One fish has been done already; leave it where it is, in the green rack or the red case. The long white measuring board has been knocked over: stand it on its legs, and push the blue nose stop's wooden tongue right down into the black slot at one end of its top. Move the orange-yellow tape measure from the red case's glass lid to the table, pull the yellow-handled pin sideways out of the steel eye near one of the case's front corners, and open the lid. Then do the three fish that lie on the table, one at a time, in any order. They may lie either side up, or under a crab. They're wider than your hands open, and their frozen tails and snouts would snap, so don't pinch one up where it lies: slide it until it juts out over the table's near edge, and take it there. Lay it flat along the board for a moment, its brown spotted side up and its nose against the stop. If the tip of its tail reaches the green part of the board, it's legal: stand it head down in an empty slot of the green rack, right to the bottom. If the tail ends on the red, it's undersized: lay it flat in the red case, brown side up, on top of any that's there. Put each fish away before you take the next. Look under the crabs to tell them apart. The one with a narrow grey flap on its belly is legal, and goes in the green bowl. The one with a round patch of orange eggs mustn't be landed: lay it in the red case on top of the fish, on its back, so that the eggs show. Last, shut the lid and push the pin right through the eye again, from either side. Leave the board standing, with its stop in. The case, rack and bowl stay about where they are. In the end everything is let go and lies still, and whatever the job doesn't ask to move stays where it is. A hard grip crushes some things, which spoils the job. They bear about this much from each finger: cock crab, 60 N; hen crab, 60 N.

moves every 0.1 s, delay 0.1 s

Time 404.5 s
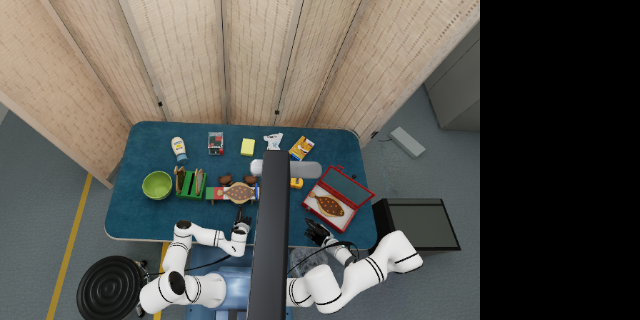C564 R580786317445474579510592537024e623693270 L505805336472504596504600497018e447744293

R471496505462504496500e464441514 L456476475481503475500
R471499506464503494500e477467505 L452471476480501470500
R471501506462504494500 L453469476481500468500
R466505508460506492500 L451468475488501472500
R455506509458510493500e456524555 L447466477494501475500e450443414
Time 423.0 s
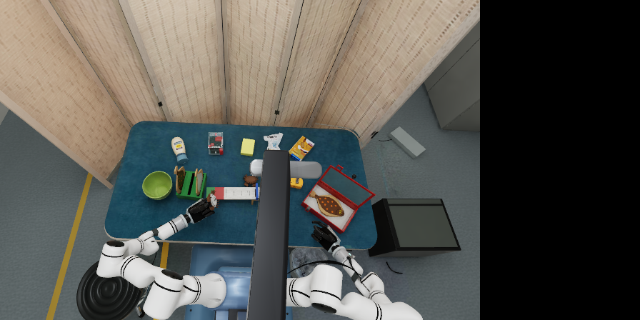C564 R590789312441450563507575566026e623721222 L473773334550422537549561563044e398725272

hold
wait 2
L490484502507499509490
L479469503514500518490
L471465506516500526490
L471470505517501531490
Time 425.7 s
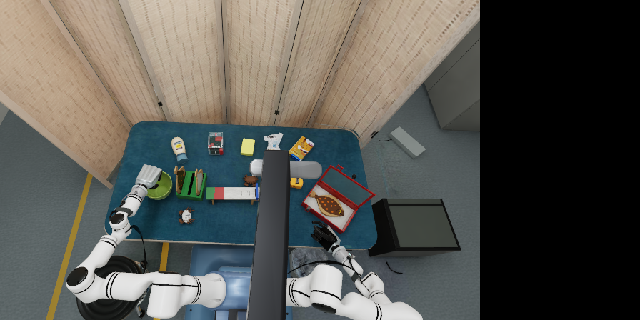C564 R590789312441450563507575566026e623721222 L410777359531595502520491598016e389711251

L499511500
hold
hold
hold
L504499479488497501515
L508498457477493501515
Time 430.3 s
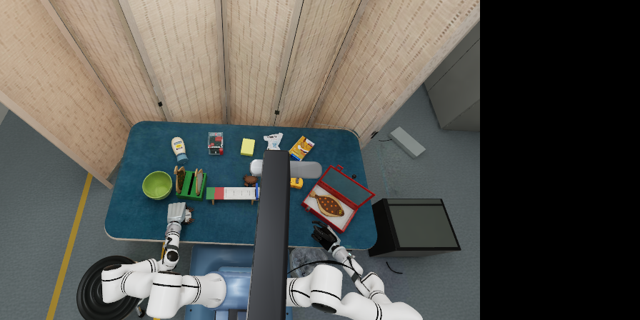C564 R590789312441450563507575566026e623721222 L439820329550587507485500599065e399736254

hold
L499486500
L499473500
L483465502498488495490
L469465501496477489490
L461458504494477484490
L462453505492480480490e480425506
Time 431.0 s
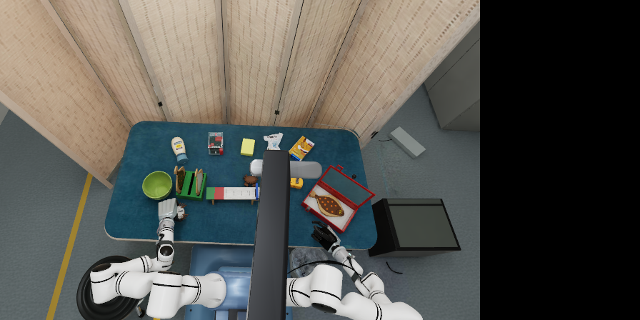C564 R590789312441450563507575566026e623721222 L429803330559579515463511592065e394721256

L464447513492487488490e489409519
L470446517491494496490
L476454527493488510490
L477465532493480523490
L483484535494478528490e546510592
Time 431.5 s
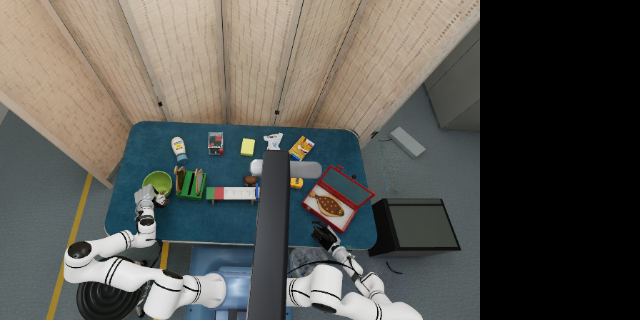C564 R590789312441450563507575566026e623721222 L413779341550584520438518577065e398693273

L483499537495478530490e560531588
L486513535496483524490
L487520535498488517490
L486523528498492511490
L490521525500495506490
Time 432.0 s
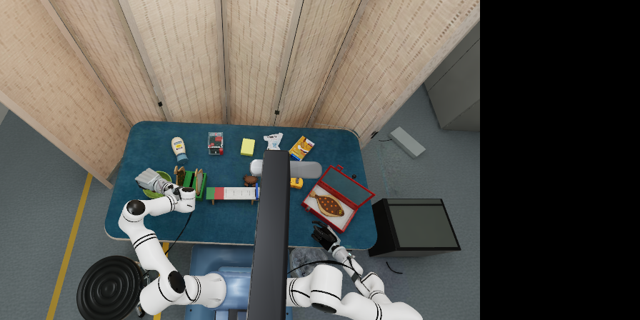C564 R590789312441450563507575566026e623721222 L406783358511597524418495557065e419705301

L494522514500498502490
L498524504
L499525500
L499525499
L499525499
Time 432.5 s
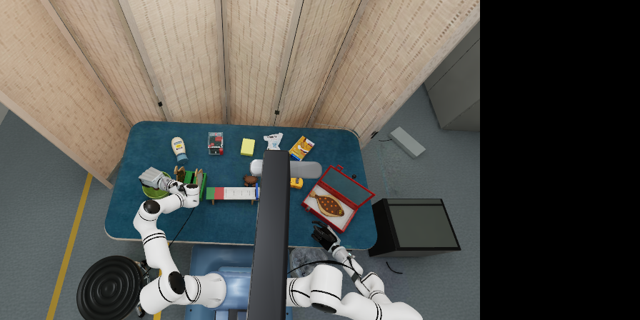C564 R590789312441450563507575566026e623721222 L405796363507597524417493555065e428717304

L499525499
L499525499
L499524499
L498519499
L498513499
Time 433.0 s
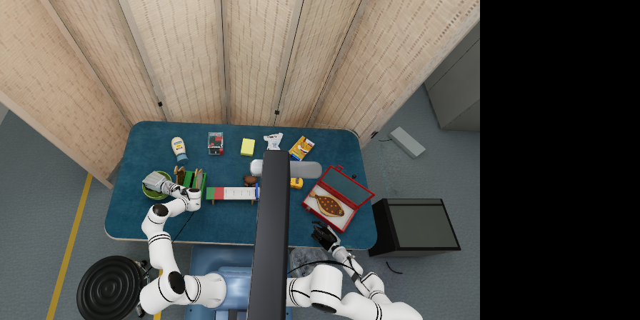C564 R590789312441450563507575566026e623721222 L405806363507597524417493555065e432724303

L498508499
L499506499
L499504500500500501517
L499502500500500501517
L499501500500500500510
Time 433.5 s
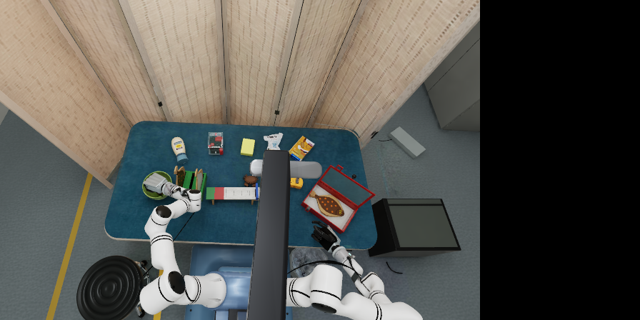C564 R590789312441450563507575566026e623721222 L404810363507597524417492555066e433727303

hold
hold
hold
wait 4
L500485500
L500470500
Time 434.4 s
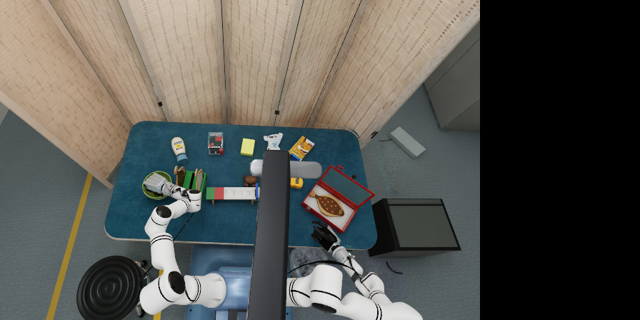C564 R590789312441450563507575566026e623721222 L404809363507597523417493555068e433726303

L499462501
L502464501
L504464500
L504463500
L511462500501502498500
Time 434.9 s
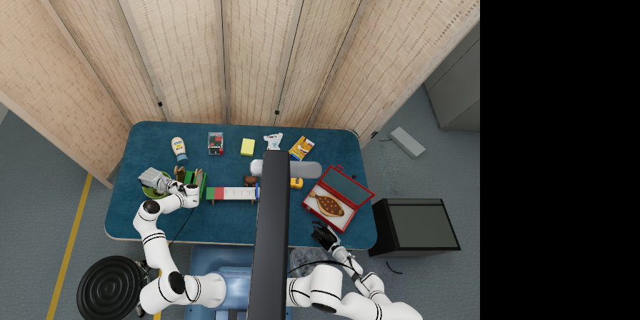C564 R590789312441450563507575566026e623721222 L404789362506597523416492554068e426711304

L518461499501503497500
L525457499501505496500
L529454499502506495500
L536452500503507494500
L541453500503508493500
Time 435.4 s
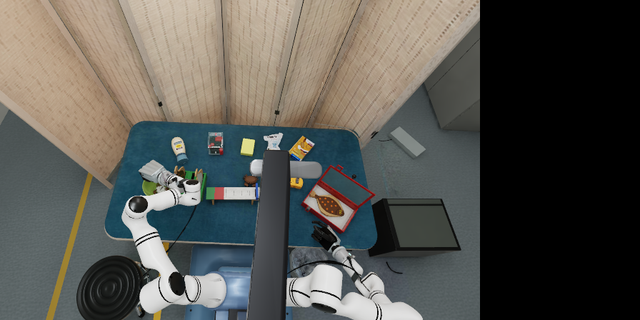C564 R590789312441450563507575566026e623721222 L417767361516596525421497561068e422696303

L548457502504510491496
L552462503505512490500
L558472505505514490500
L562480507505514489500
L565492509505515488500
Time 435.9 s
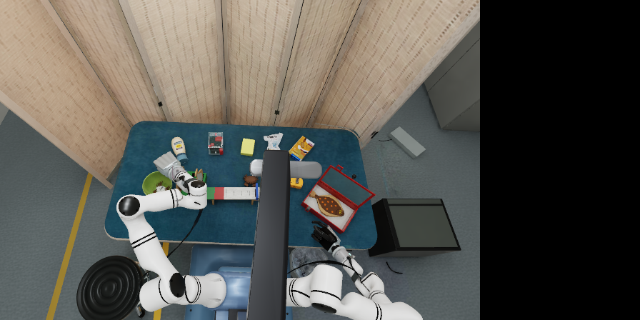C564 R590789312441450563507575566026e623721222 L444751363538589526436505577068e424685301

L564500510505516488500e510498505
L563513509503517489493e511506508
L561519510502517491493
L558528510501515491500
L555533512501514491500
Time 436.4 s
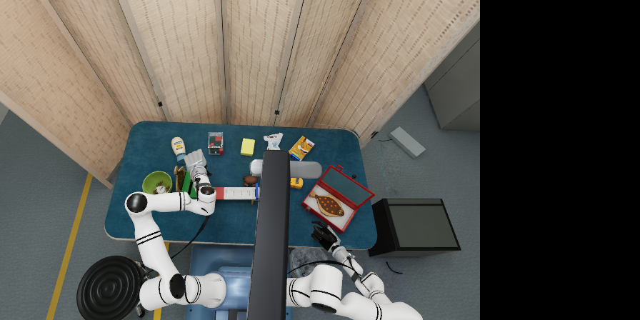C564 R590789312441450563507575566026e623721222 L472755367559579519458510590065e428689304

L550539511500513492500
L547543511499512492500
L543547511499511493500
L541549511499510494500e520531506
L537551510499509495500e523531504
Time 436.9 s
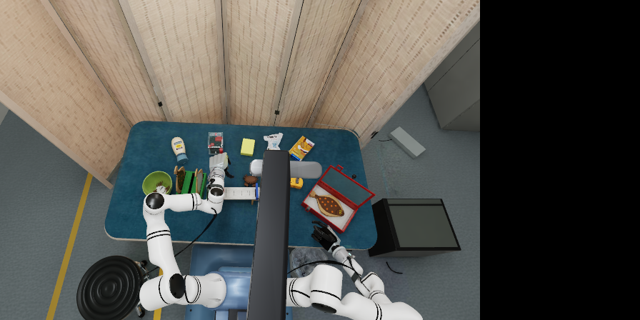C564 R590789312441450563507575566026e623721222 L497776373572569504480514597065e436706308

L535551510500509495500
L531551508500507496500
L527550507499505497500
L520539505500504497500
L515528503500503498500
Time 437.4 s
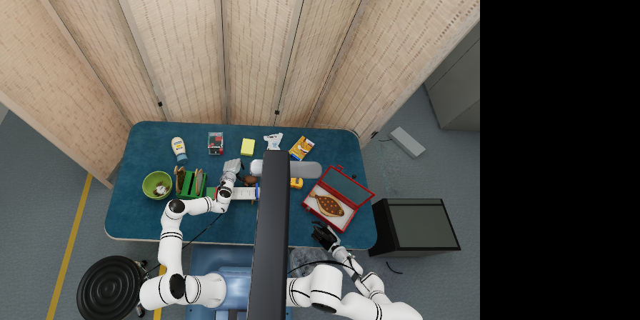C564 R590789312441450563507575566026e623721222 L512801378577564495493516598065e448723307

L510523503e520512496
L511521503500502499500
L508513501
L504505499
hold
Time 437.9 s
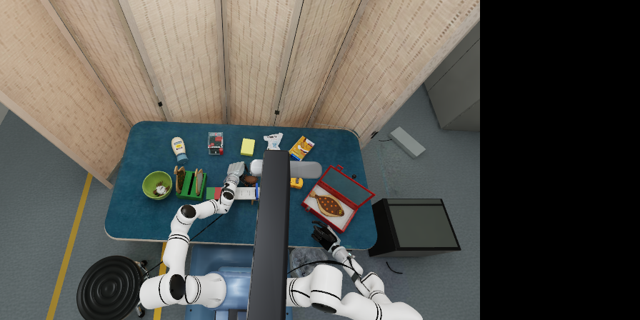C564 R590789312441450563507575566026e623721222 L516811380578562493496516599065e455730305

L502500499
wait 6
L505505500
L508510499
L510510498
L507508500500499500500
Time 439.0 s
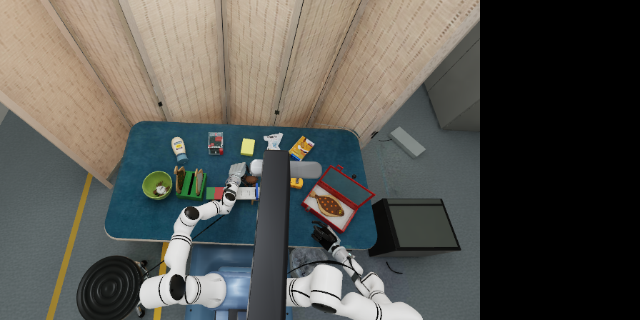C564 R590789312441450563507575566026e623721222 L518814379578562493496516599065e458732304

L504504501
L502504500
L501506501
L501506501
L501506500
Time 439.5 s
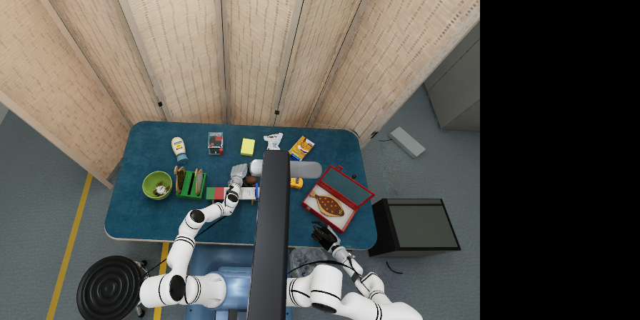C564 R590789312441450563507575566027e623721222 L520817379578563494495516599065e463734302

L500506500
L500504500
Le504497501
Le503496502
L498500501
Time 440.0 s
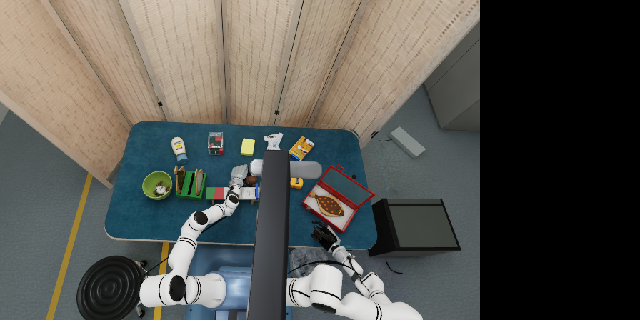C564 R590789312441450563507575566027e623721222 L521819379578562494495516599065e465735301

L498499502
L499499502
L499499502
hold
hold
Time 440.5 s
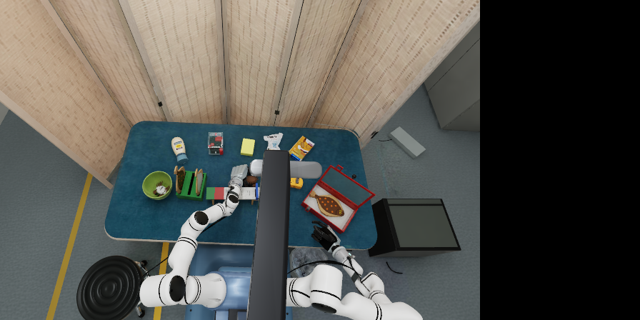C564 R590789312441450563507575566027e623721222 L520819379578562494495516599065e465735301

hold
L500501500
L500502500
L500503499
L501503498
L501503499
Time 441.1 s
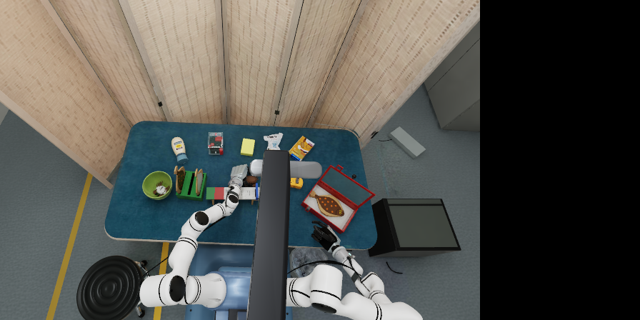C564 R590789312441450563507575566027e623721222 L520819379578562494495516599065e466735300

L500503499
L501502499
hold
hold
hold
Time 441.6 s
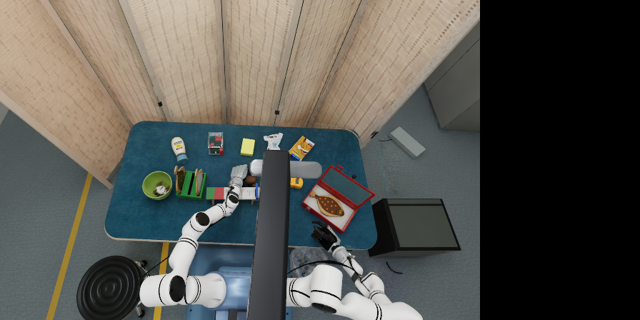C564 R590789312441450563507575566027e623721222 L520820379578562494495516599065e466736300

hold
hold
L500500499500500500460
L500500499500500500460
L500500500500500500482
L499500501500500500482
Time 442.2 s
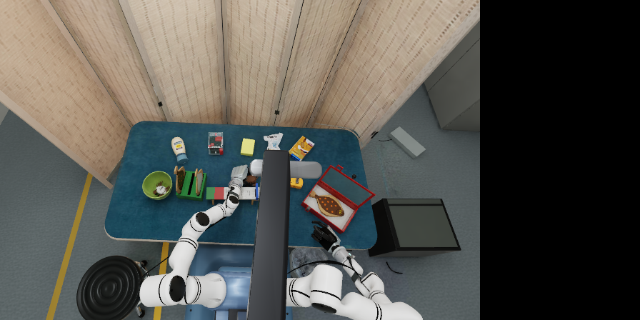C564 R590789312441450563507575566027e623721222 L521820379578562494495516599042e466736300

L499500501500500500482
hold
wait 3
L500487499
L500473497
L495462504500499497490
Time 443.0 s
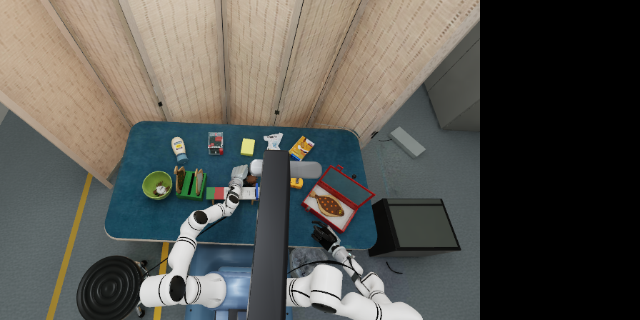C564 R590789312441450563507575566027e623721222 L521817378578563493496516599042e463733302

L491459510499498495490
L487453513497497490490
L487448512496497486490
L484445505492495478490e456461505
L484443498488494471490e451463498
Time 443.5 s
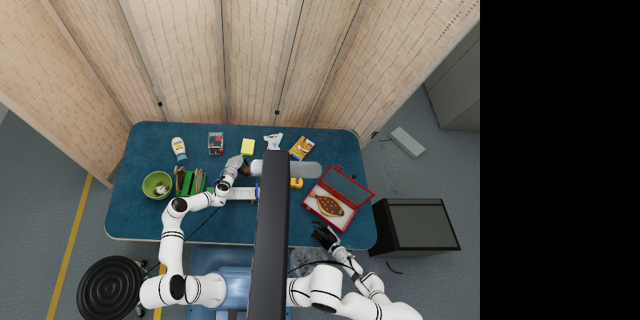C564 R590789312441450563507575566027e623721222 L516790383591542494495526597042e444718308

L482455488487494469490
L485462483486492466490
L488472475485493465490e455507478
L489474474486493465490
L489481468487495467490
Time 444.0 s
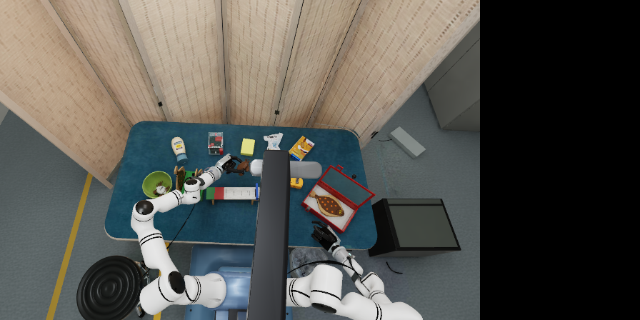C564 R590789312441450563507575566027e623721222 L507772373599483503506551586042e420715300

L491482466486495465490
L491487460485497465490
L490490457484499465490
L489495455482503466490
L489498453481507467490e495518481
